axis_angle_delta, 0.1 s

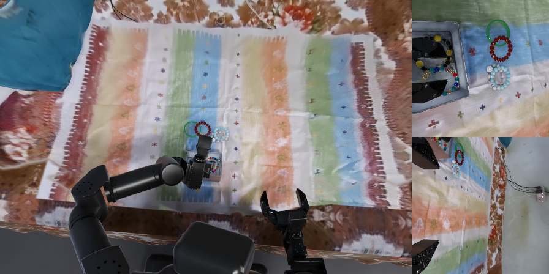R 372 -227 198, 94 14 -30, 16 -99 3, 82. L 476 44 70, 46 -11 -88, -15 -99 5, 6. Camera 54 33 1357, 38 1 -92, 8 -100 2

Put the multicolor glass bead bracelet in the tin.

left position: -0.1 0.1 -0.9; rotation: 0.21 0.96 0.16 0.2; gripper: 0.0
